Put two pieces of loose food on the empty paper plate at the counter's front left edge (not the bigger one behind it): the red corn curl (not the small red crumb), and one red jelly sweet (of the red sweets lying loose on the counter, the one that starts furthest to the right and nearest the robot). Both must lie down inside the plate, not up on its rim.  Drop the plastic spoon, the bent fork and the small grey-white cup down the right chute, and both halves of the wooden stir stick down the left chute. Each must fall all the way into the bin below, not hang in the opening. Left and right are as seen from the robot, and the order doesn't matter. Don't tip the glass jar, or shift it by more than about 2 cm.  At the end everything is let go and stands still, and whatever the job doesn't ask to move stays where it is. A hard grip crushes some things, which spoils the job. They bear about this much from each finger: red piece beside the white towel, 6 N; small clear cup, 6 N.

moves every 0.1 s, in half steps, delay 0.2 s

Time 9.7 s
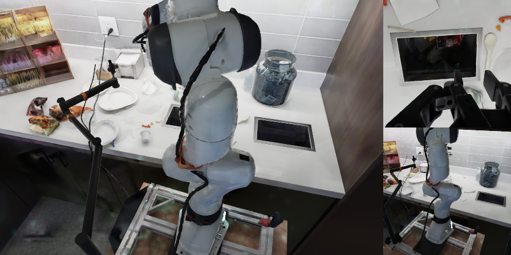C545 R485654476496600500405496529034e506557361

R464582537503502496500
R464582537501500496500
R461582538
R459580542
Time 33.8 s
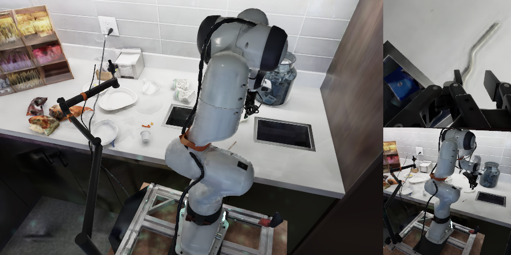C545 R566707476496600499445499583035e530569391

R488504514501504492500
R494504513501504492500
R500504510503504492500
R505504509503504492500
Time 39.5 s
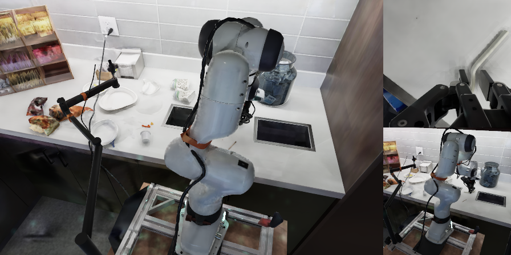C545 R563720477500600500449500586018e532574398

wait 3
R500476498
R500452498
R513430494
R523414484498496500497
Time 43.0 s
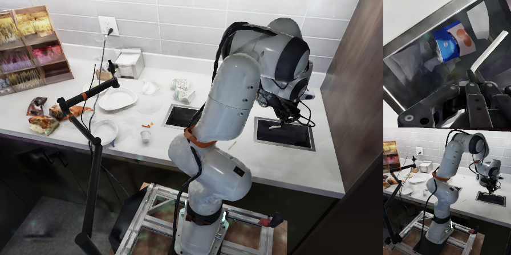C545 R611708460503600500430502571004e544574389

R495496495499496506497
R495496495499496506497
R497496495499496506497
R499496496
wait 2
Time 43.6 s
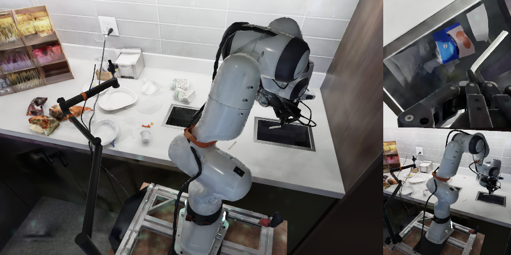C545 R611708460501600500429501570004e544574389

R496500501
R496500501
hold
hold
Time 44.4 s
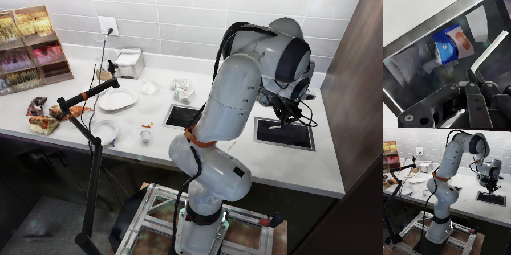C545 R610708460500600500428500570005e545574389

R500498500500500500514
R471494491500500500505
R444490483
R419486472500498500500
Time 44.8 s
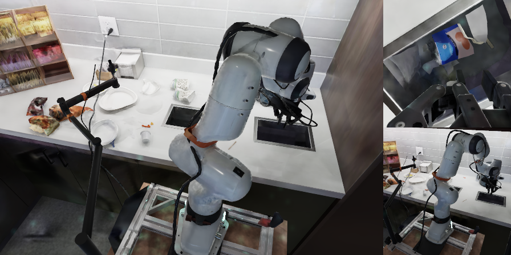C545 R610708460500600500428500569029e545574389

R403480464
R397474461
R395472460503500494500
R395476458503502494500
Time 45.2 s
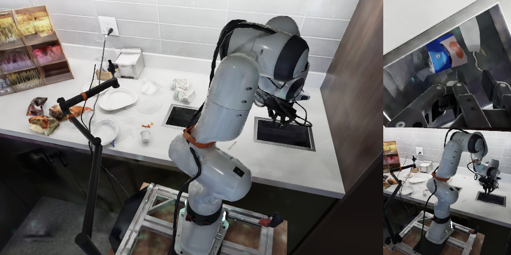C545 R601708458497600498426499567028e542571387

R397480459503502492500
R398484457505502493500
R400488457505502493500
R402492457505502493500
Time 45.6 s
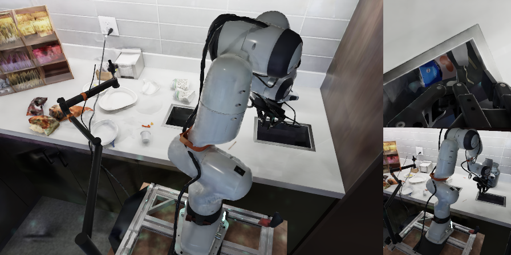C545 R587706454497600498425499566028e535566382

R401494459505502493500
R401498459505502493500
R401500461505502493500
R430498470505504493500
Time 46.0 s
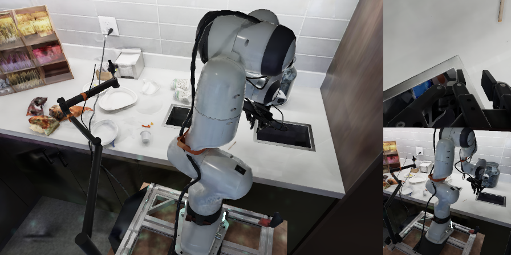C545 R573706449497600498424499565028e528562377

R436498473505504493500
R443498474505504493500
R445500477507504493500
R458498483507504493500
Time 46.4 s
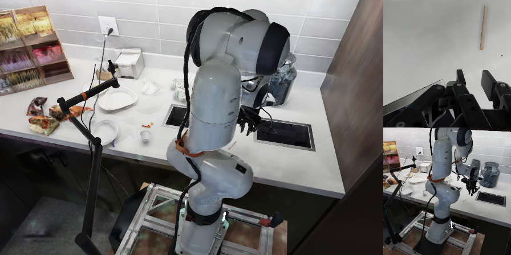C545 R562707445497600497423500564028e524560373

R462496484507504493500
R466496486507504495500
R465496488505504495500
R467496490507504495500
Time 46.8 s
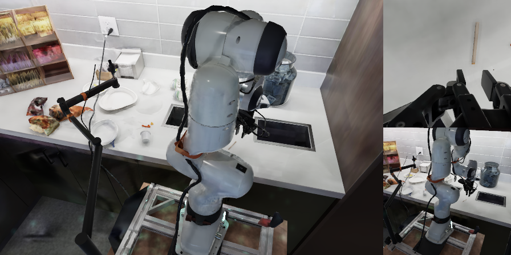C545 R556708443498600497423500564028e521559371

R469496491507504495500
R471496491507504495500
R473496491507504495500
R473496491507504495500
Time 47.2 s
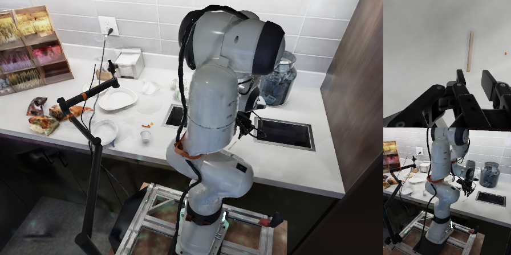C545 R553708442498600497422500563028e520559370

R479494494507506495500
R482494497507506495500
R488494498507506495500
R490494498507506495500
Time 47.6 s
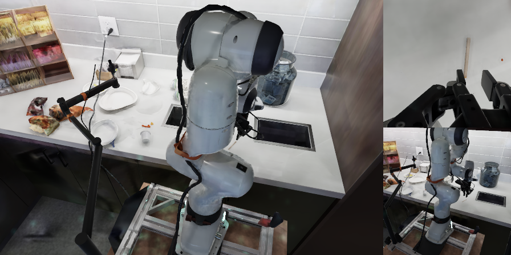C545 R551708441498600497422500563028e519559369

R490494498507504495500
R490494498507504495500
R490494498507504495500
R490494498507504495500
R492494499507504495500
R492494499505504497500
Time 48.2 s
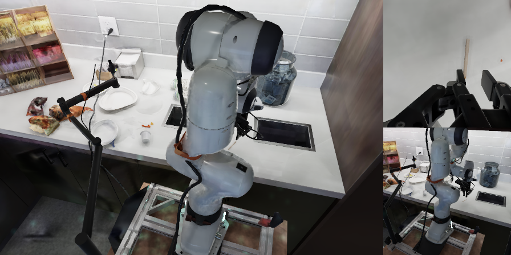C545 R550708441498600497422500563028e519559369

R494494497
R500496498
hold
hold
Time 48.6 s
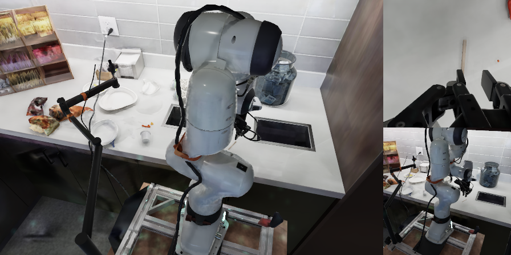C545 R549708441499600499423500564028e518558368

hold
R501518496
R501536492
R501536492
R501546492
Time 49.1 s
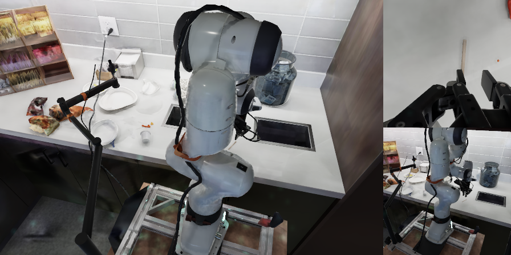C545 R549708441500600499423500564028e518558368

R505550497
R505550497
R506544499
R506540499
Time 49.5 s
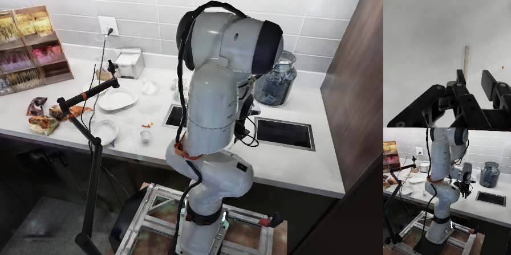C545 R549712439500600501424499565028e519559370

R508534501
R508530503
R508526503
R507524505
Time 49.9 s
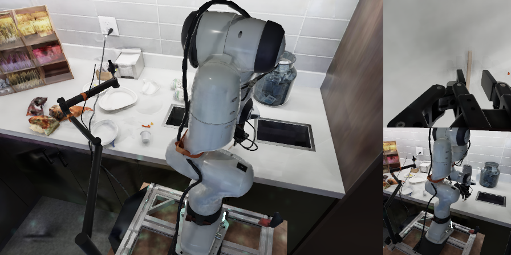C545 R548717438499600500424499565028e522560374

R507522505
R507522505
R507520505
R507520505
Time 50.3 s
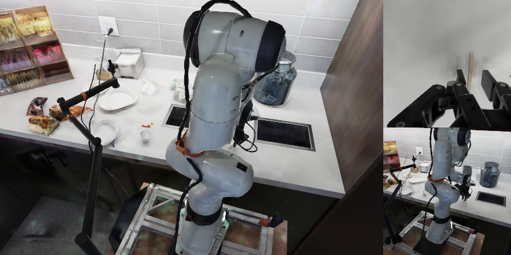C545 R548718438499600500424499565028e523561376

R507520507
R507520507
R507522507
R507520507
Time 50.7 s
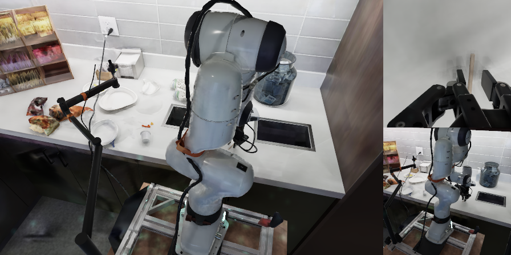C545 R548719438499600500424499565028e523561376

R507518507
R507516507
R507514507
R507512507
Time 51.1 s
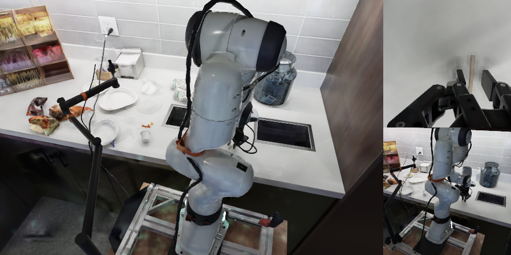C545 R548720438499600500424499565028e524562377

R505510507
R503508505
R503508505
R504508503
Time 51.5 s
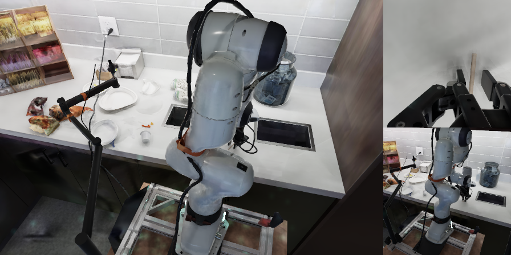C545 R549721438500600500424500565028e524562378

R502508502
R502508502
R502508502
R502508502
R502508502
R502508502
R502508500
R500508500
R500508498
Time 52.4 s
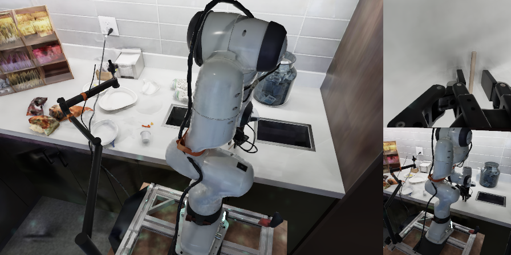C545 R549721439500600500424500565028e525562379

R498508498
R499508496
R499508496498502502472
R499508496498502502472
R497510495498500502475
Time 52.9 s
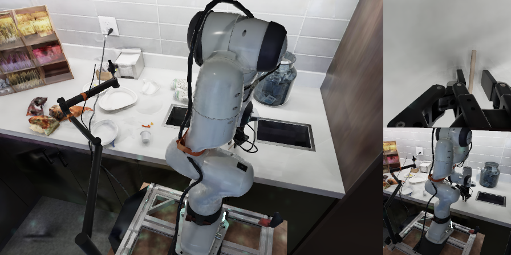C545 R550721439500600500424500565027e525562379

R500500500500500500485
R500500500500500500493
hold
hold
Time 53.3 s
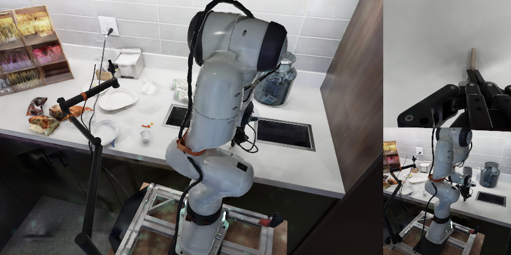C545 R550721439500600501424500565004e525562379

R498474500
R496448497
R483428507500492502497
R469408515498486502497
R448408530498474502497
R434416542500464502497
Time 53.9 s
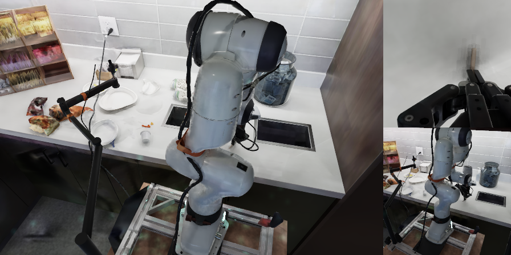C545 R550718441501600500423500564004e523562377

R425434548499456504497
R423448550497454504497
R424460552497452504497
R426466557497452504497
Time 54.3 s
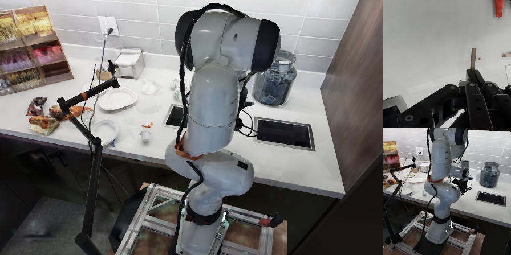C545 R542709448502600501414501551004e518559372

R427472559497450504497
R429480561495450503497
R431486562495450503497
R431490564495448503497
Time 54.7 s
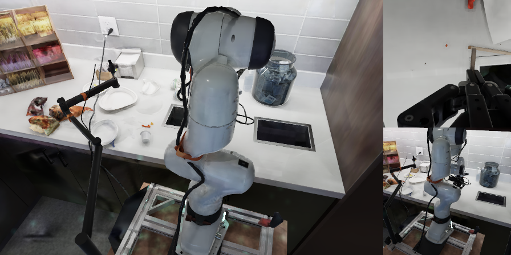C545 R531705458501600502405501530004e516560374

R433494564494448501497
R433498564494448501497
R433500564494448501497
R432502566496448501497
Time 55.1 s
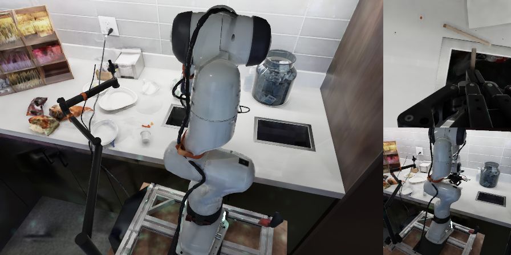C545 R522705466500600502400500510004e516561378

R437502563496452501497
R446502556496456501497
R454500545494462501497
R471496530494472499497
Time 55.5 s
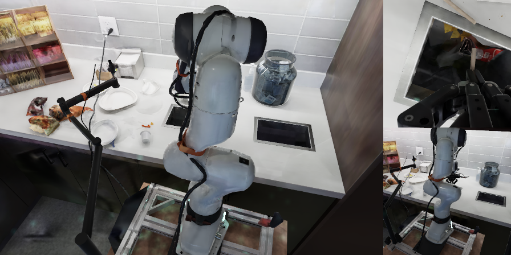C545 R511707477500600502401500484004e516565387

R476492524496476499497
R481488519496478499497
R481486517496480499497
R482486513496482499497
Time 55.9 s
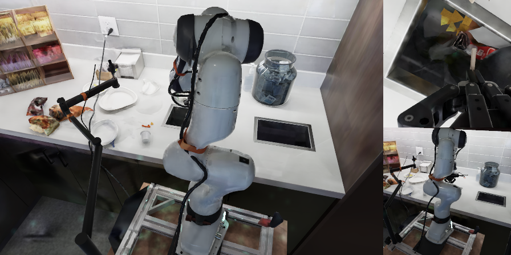C545 R506709483500600501404500473004e517568392

R482486511496482499497
R482486509496482501497
R484484510496484501497
R484484510496484499497
